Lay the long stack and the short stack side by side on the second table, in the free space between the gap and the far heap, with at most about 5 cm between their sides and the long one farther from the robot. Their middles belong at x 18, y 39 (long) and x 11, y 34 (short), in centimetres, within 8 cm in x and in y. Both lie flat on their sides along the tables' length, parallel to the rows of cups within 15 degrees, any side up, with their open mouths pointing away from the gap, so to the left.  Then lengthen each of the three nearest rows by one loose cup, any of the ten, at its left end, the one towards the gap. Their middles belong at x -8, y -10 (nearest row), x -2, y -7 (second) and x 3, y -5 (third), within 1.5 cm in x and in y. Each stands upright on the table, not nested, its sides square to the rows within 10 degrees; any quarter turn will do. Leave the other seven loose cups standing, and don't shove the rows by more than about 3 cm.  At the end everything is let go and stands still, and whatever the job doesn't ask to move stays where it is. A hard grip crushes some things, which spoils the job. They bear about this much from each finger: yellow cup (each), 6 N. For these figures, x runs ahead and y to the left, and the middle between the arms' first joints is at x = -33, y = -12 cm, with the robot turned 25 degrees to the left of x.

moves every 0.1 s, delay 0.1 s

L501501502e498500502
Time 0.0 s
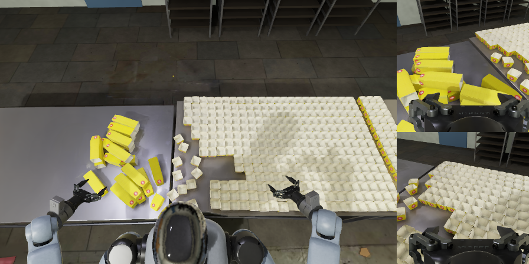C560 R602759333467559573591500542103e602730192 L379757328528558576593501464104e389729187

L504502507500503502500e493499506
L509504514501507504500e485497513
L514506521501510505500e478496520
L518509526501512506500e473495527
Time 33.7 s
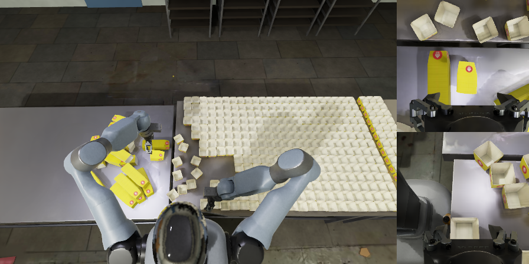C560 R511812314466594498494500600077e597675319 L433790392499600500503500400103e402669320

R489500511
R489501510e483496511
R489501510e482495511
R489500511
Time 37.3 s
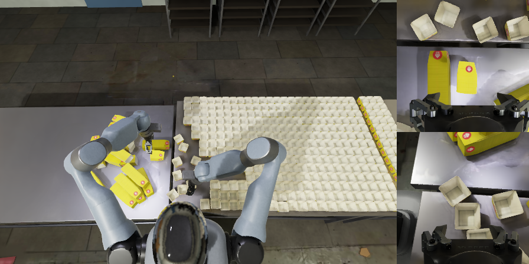C560 R485812334466594497491499600078e570674333 L433790392499600500503500400103e402669320

hold
R496505500500499499500
R492509500
R492508500
R494508501499499500500
R493510501e499515506
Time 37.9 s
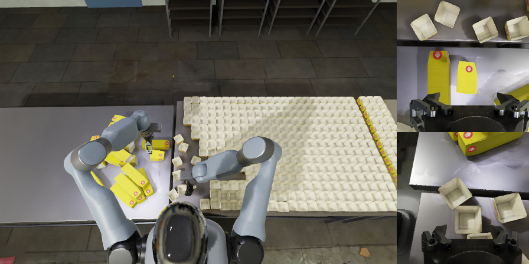C560 R483815334467594497490500599078e567677335 L433790392499600500503500400103e402669320

R493509501e502516505
R494510500
R495512501
R497510500
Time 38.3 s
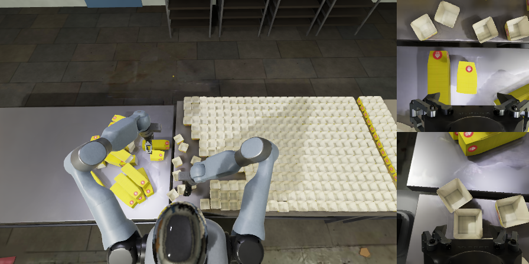C560 R480819334467594496489501599078e567682337 L433790392499600500503500400103e402669320

R497508500
R497509501
R498506500500499500474e503510502
R500502500500500500474e505507500
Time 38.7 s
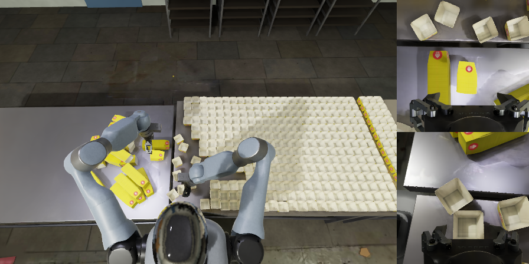C560 R479822334467594496489501599075e565685338 L433790392499600500503500400103e402669320

R499500501500500501481
R500500500500500500495
hold
hold
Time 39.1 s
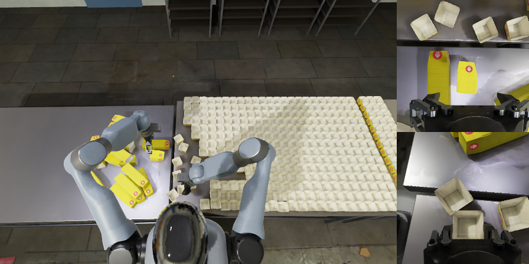C560 R479823334467594496489501599054e566686338 L433790392499600500503500400103e402669320

hold
R500493500
R500486500
R499477500
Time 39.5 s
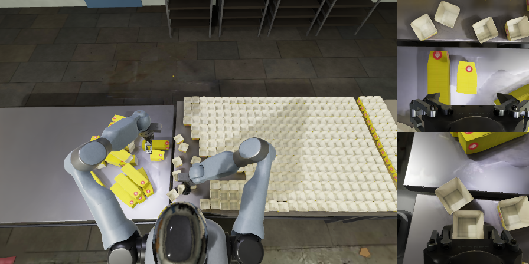C560 R479821334468595496489501599054e566685338 L433790392499600500503500400103e402669320

R499472500
R499472500
R499474499
R500485498
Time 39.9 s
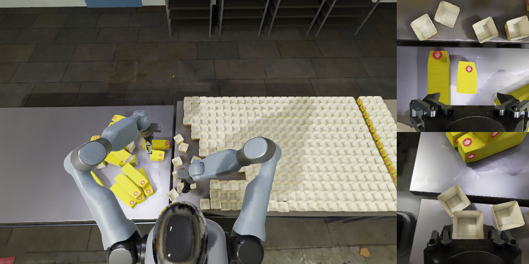C560 R479811334468595496489501599054e569678335 L433790392499600500503500400103e402669320

R499495499
hold
hold
R506500498
R512500497
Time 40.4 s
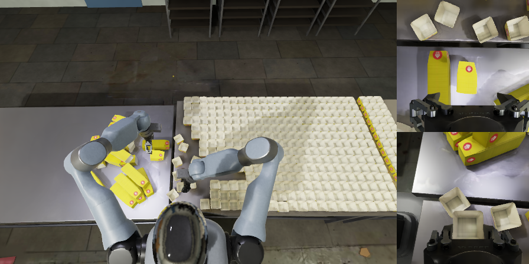C560 R479809334467594496489500599054e570676334 L433790392499600500503500400103e402669320

R515500496500501501500
R514499496
R509500497e499489496
R509499498e496488496
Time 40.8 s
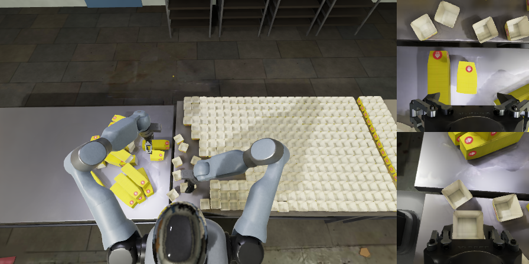C560 R484809333466594496490501600054e575675332 L433790392499600500503500400103e402669320

R512499498
R515500497500501500500
R515500496
R515500496
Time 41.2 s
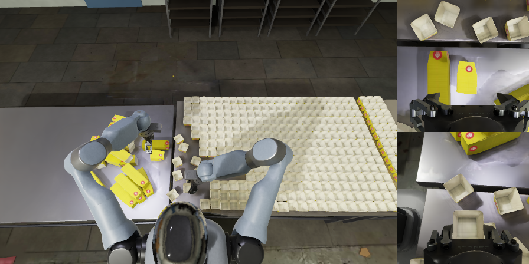C560 R489809332466594497491500600054e576672330 L433790392499600500503500400103e402669320

R514499497500501500500
R514499497e506493494
R514500497e506493494
R515500497
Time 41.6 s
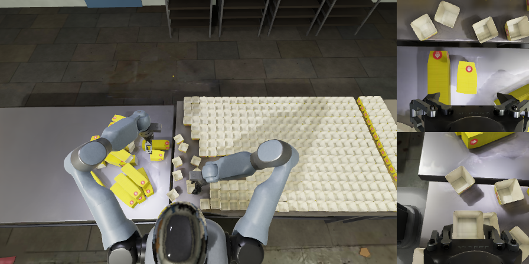C560 R495809332466594497492500600054e580670328 L433790392499600500503500400103e402669320

R514500496500501500500
R514499496
R514499496
R511500497
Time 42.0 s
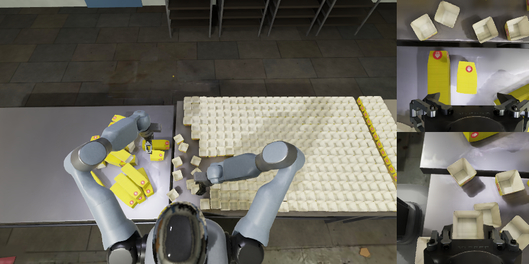C560 R501809331467594497493500600054e584669325 L433790392499600500503500400103e402669320

R509504498500501500500
R510507498
R511509497
R511509496500501501500
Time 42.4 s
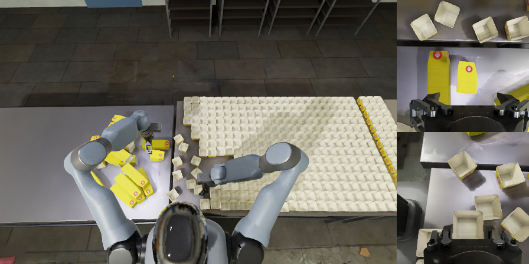C560 R505811330467594498493500600054e587669324 L433790392499600500503500400103e402669320

R510508497
R510508497
R506505498
R504506499
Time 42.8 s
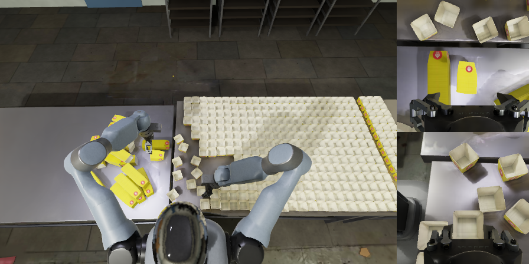C560 R509814329466594498494500600054e589671323 L433790392499600500503500400103e402669320

R503507499500501500500
R504508499
R504507499
R503507500
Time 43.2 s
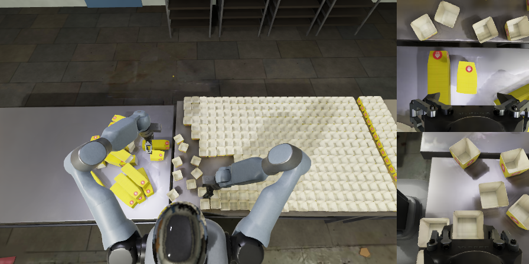C560 R511816329466594498495500600054e589673324 L433790392499600500503500400103e402669320

R503506500
R502505500
R502505501
R502505500
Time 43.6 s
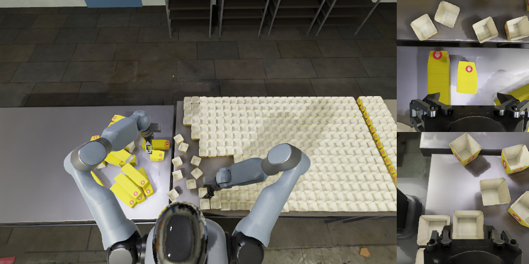C560 R512819328466594498495500600054e590674324 L433790392499600500503500400103e402669320

R502504500
R502504500
R502504500
R502504500
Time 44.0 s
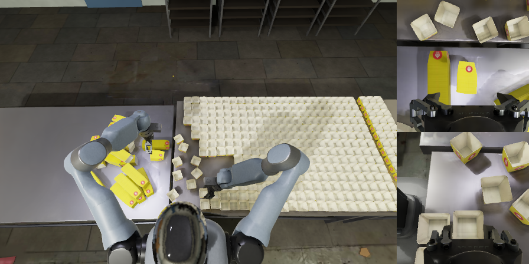C560 R512820328466594498495500600054e590675325 L433790392499600500503500400103e402669320

R502504500
R502505500
R502505499
R502504499
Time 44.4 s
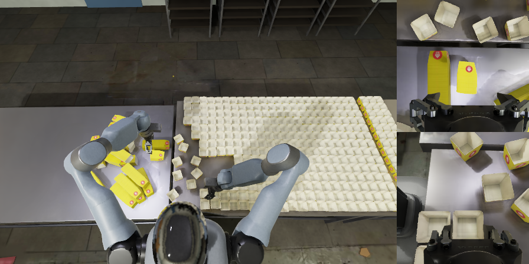C560 R513822328466594498495500600054e590677325 L433790392499600500503500400103e402669320

R501503500
hold
hold
hold
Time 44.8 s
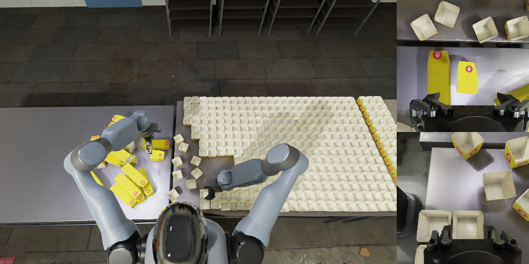C560 R514823327466594498495500600054e590677325 L433790392499600500503500400103e402669320

hold
R500500501500500500510
R500500501500500500510
R500500500500500500508
hold
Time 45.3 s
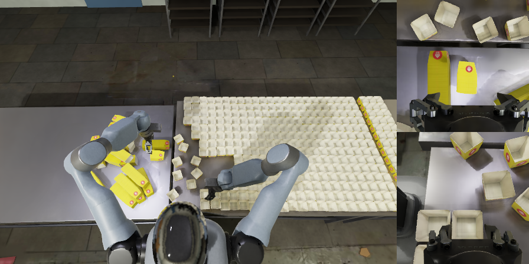C560 R514823328466594498495500600062e590677325 L433790392499600500503500400103e402669320

hold
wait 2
R500488499
R500476499
R489471512501497500516
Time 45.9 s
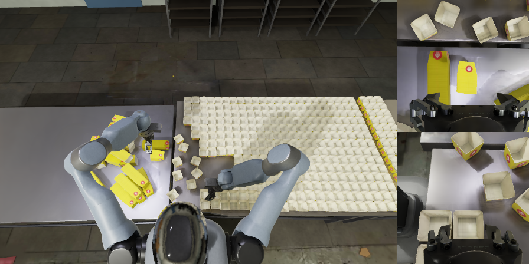C560 R514820327466594498495500600063e590675325 L433790392499600500503500400103e402669320

R479473522501494500516
R480484524501495500511
R488495519
R492501512500499500500
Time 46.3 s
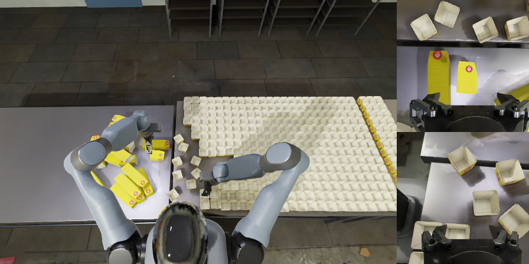C560 R507812333466594496489500599078e586669324 L433790392499600500503500400103e402669320

R492501510
R493500509500498500500
R493500508
R494500508
